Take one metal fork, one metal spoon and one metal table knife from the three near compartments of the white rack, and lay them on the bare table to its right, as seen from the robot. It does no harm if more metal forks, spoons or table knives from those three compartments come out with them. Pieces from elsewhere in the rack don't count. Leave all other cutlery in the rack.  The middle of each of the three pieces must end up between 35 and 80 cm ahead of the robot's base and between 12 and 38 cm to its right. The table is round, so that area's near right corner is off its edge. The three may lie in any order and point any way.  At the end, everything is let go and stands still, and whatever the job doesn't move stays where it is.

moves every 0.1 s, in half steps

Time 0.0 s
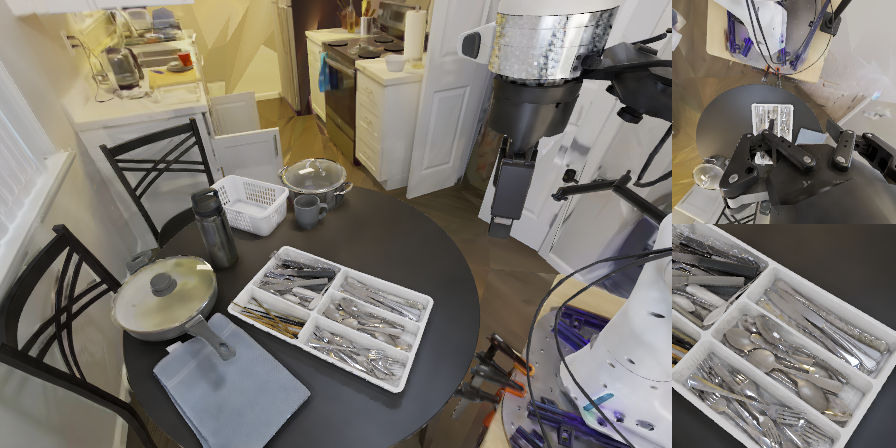C539 R554568336508600497457501410088e663516307

R489522506
R479542512500496500500
R454588526502492502489
R432624536501488504489
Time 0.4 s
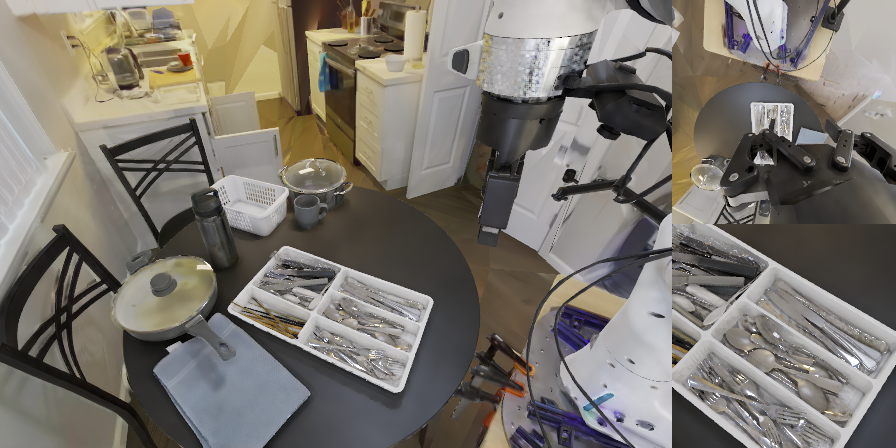C539 R551574338507600497457501410081e661515308

R420652544502486502483
R416664547500486502492
R415664551502484502486
R415662553502484502492
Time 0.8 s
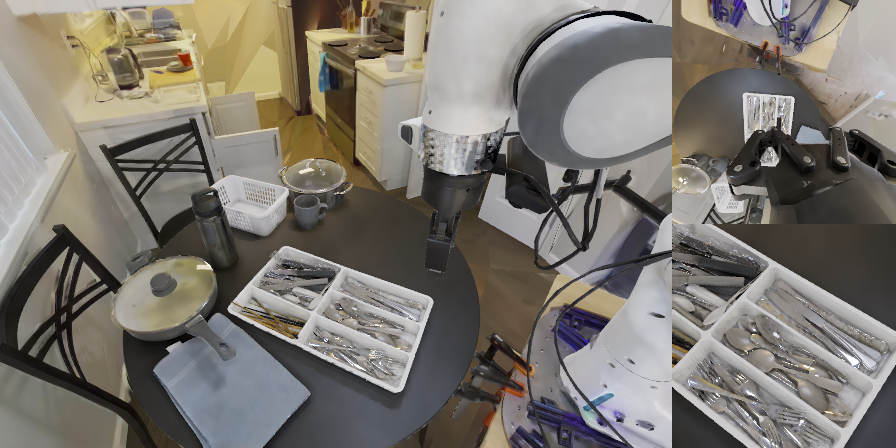C539 R540598344505600497462499407064e650511313

R414658555504484503486
R414658557504484501492
R412658557502484500487
R410660556502484502493
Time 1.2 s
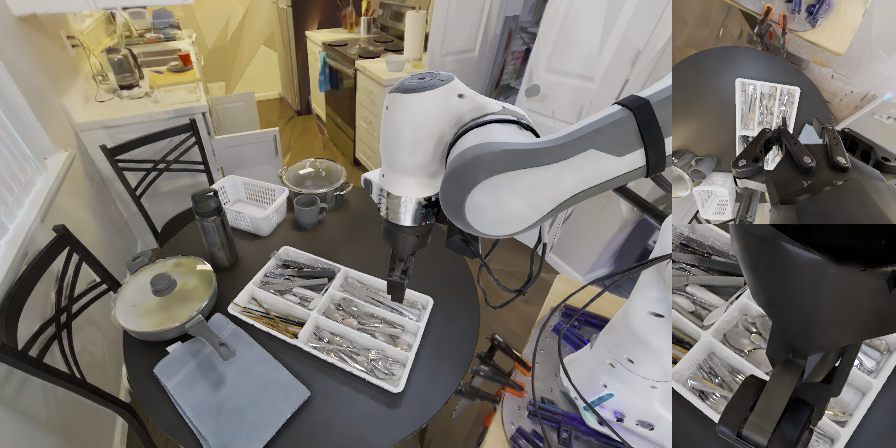C539 R529621351503600499468500405048e632507322

R408662554502484502487
R406664554500484502492
R401662552500484502486
R396662554499484504492
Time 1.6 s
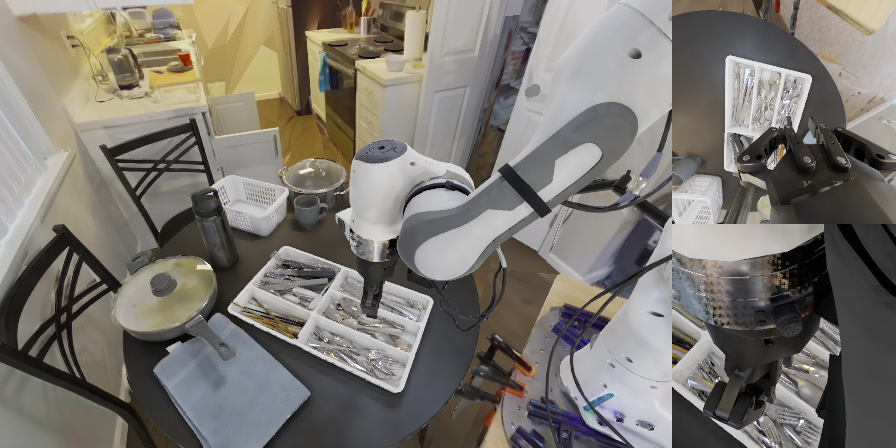C539 R518644358502600500475501403032e611510335

R401646549499486504489
R412630544499490504495
R426600537500494502494
R437576531
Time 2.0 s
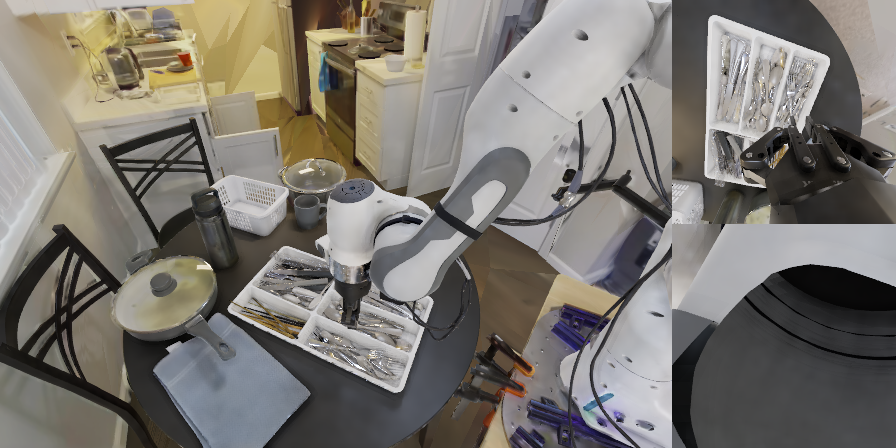C539 R509663363502600499481499402023e594518347

R449550523
R458534519501498504500
R467520514
R475512512
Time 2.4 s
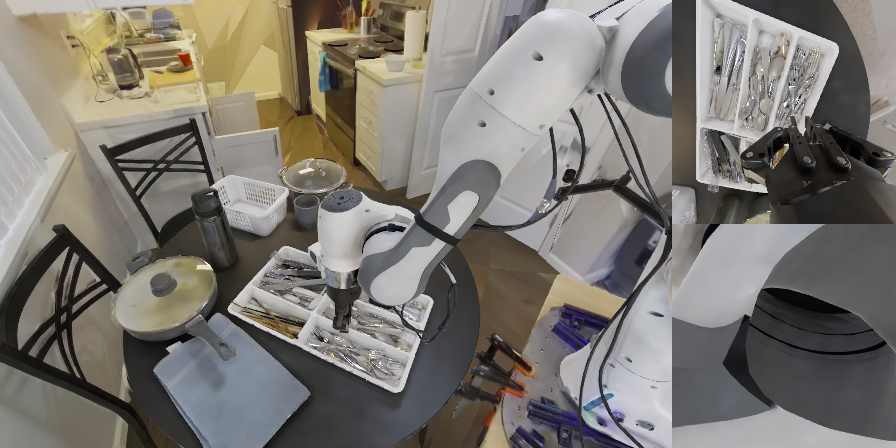C539 R505669364501600498482498402022e588523350

R480506510
R484504511
R484502511
R484502511
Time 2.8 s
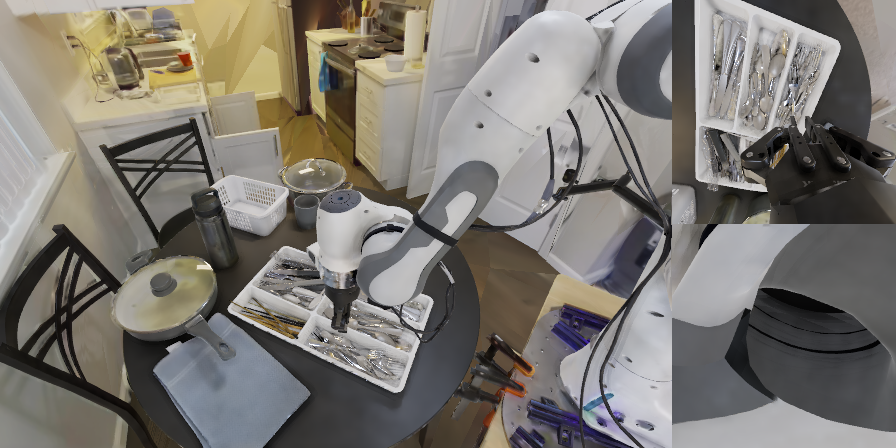C539 R505669365501600498482498402022e588523351

R486504508
R491504504
R496504501
hold
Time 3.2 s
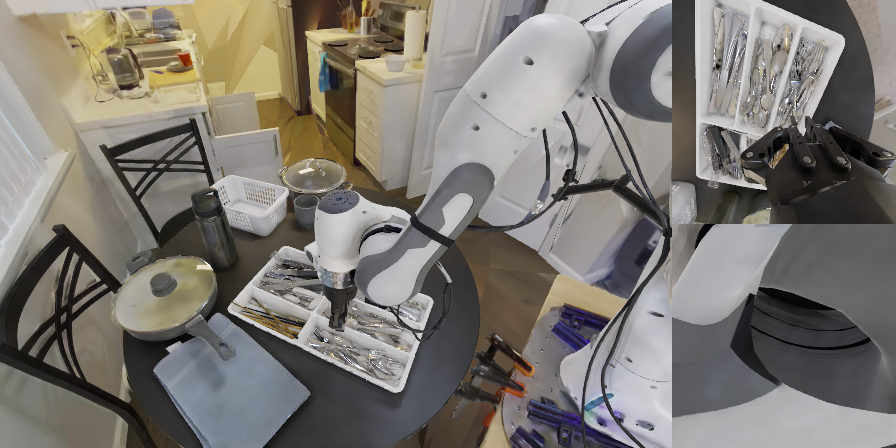C539 R503669366500600499483499402022e587524351

hold
hold
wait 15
R507518497
R511538496
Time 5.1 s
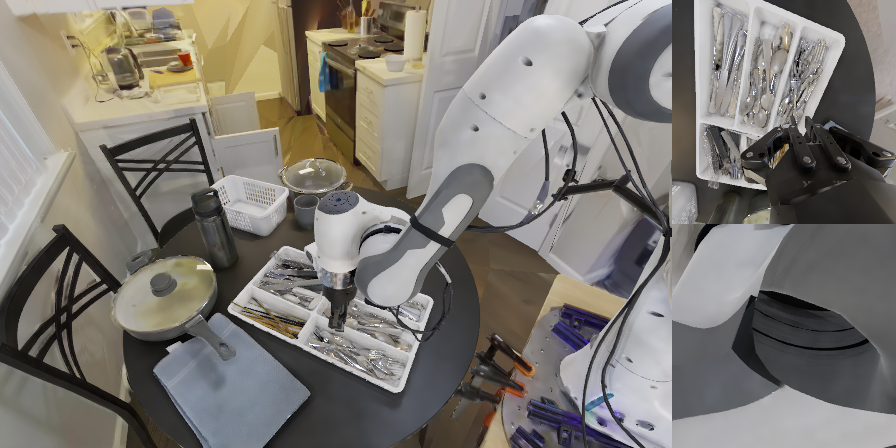C539 R503670366500600500482500402022e586524351

R518580493500498500500
R521618488
R517624487
R510616490
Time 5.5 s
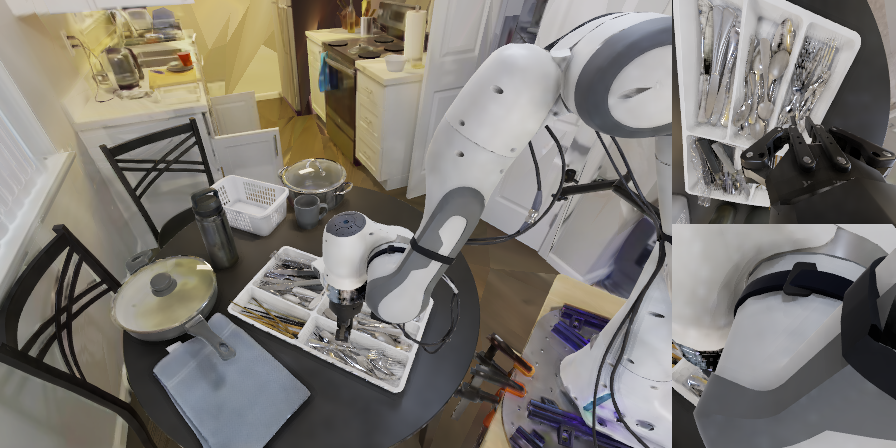C539 R507682365500600500483500401022e581529353

R501588494
R492564499
R486542501
R486530501
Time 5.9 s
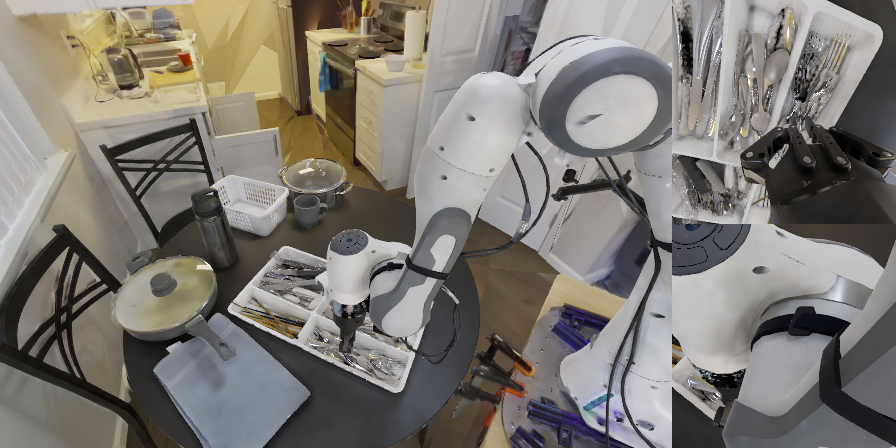C539 R508691364500600499483499401022e576534355

R487524502
R489520502
R491518502
R492516500
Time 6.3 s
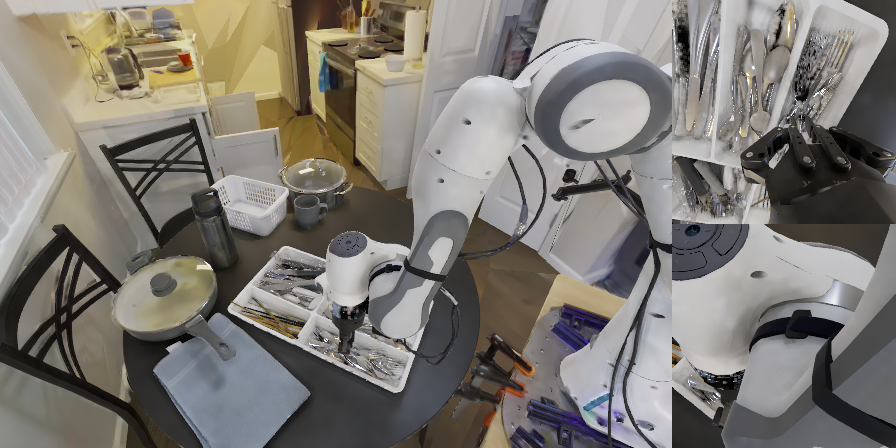C539 R507692364500600500483500401022e575536355

R492514500
R492512499
R494510499
R496506499
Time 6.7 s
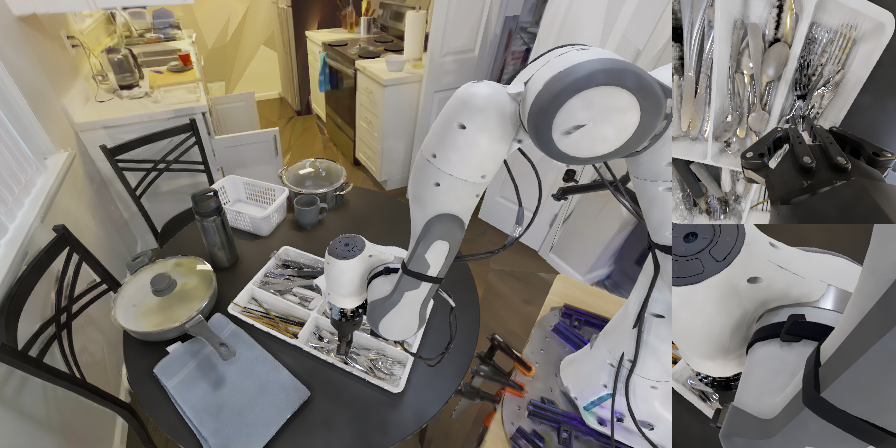C539 R506694364500600499483499401022e574537355

hold
hold
hold
R502496500
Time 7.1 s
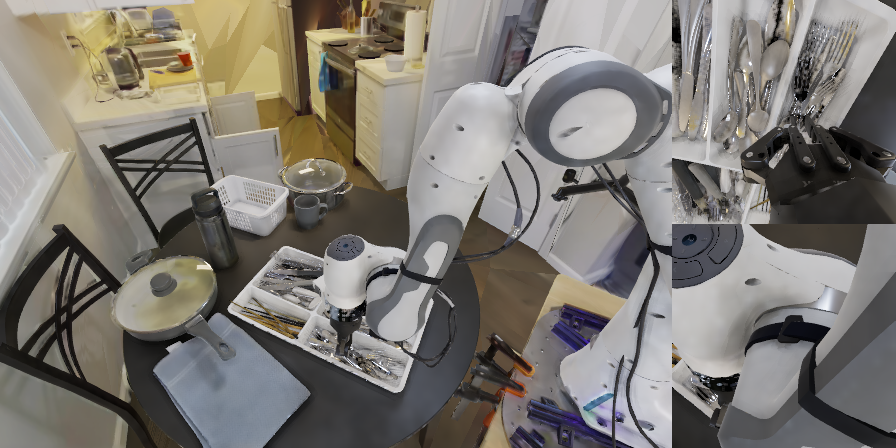C539 R506694364500600499483499401022e574537355

R502496500
R502496500
R502496500
R502496500
R502496500
R502496500
R502496500
R502496500
R502496500
R502496500
R502496500
R502496500
hold
R504498501
R504500499
R504500499
R504500499
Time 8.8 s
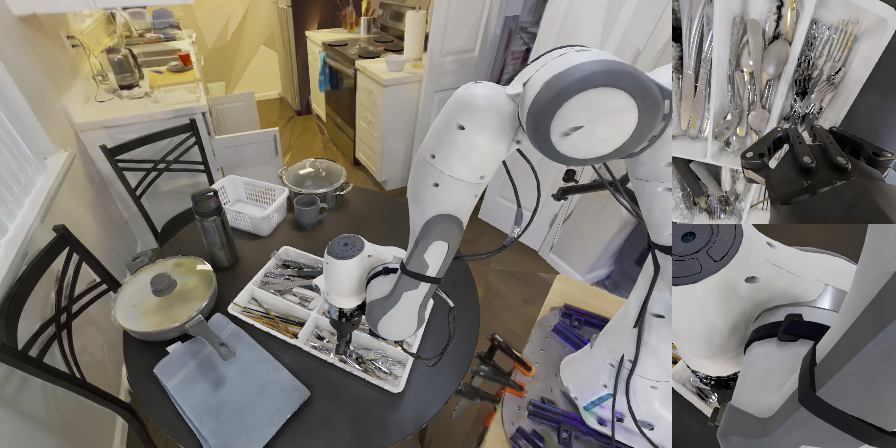C539 R506694364500600500483500401022e574537355

R504502499500500498478
R504502499500500498478
R504502499500500498482
R504504499500500498492
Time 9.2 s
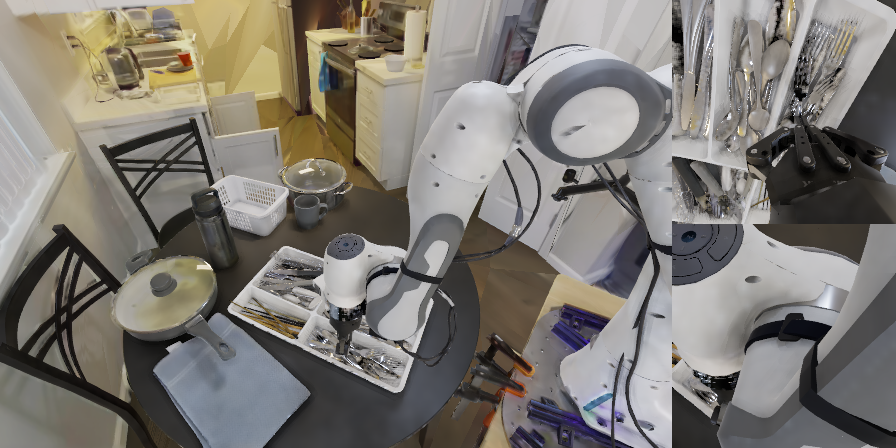C539 R506694364500600500483500401006e574537355

R504502499500500498495
R504502499500500498495
R504482499500500498495
R504460499
R502432498
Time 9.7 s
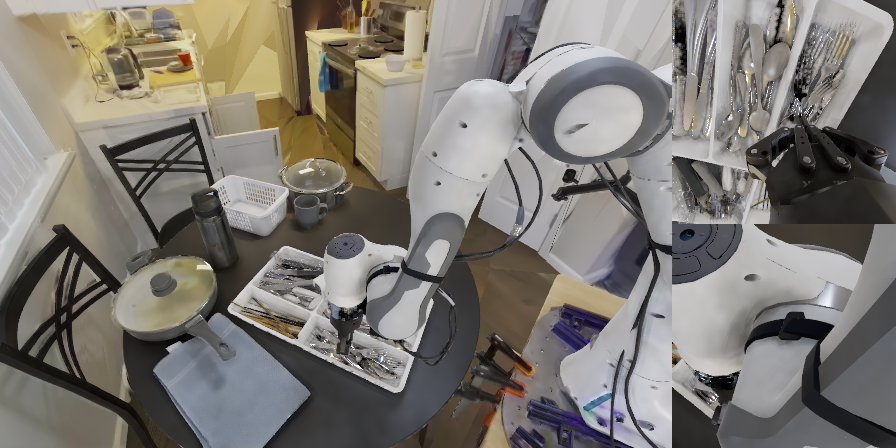C539 R506693364500600500483500401005e574536355

R498408500
R498408498
R501416496
R503438494
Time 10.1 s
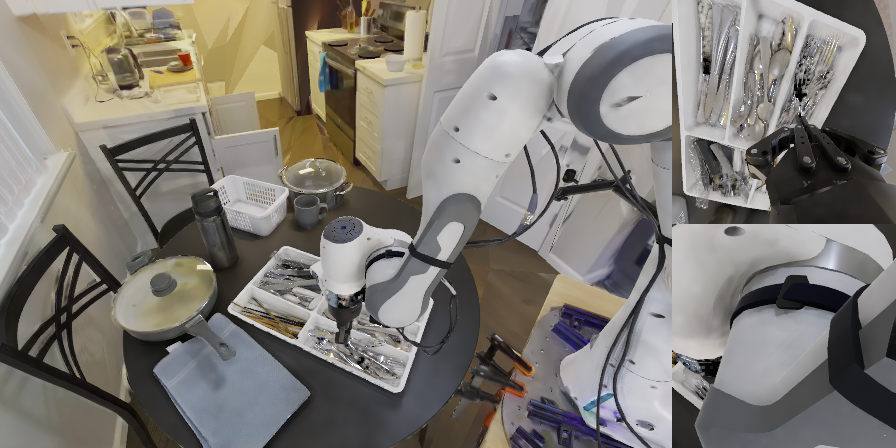C539 R506681365501600502484502401005e580529352

R503456494
R501472494
R499482494493500503495
R497488493493500503495
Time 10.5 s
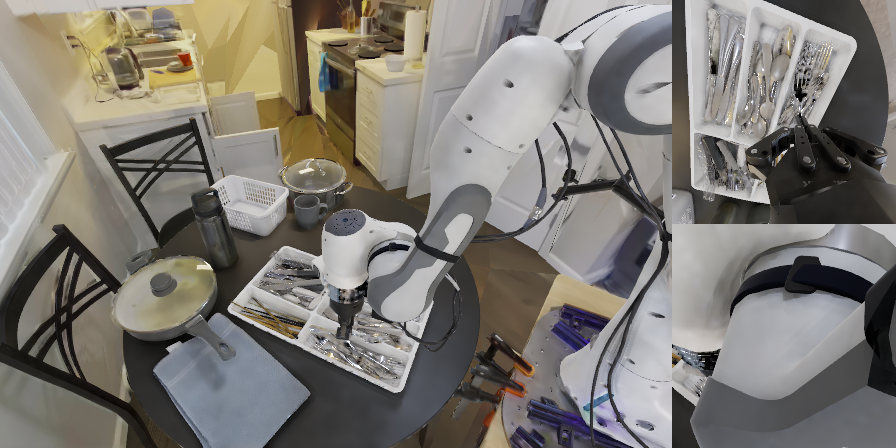C539 R507678365501600502483503402005e583526351

R495490495493498503495
R493490495493498503495
R491490494495498503495
R493490497
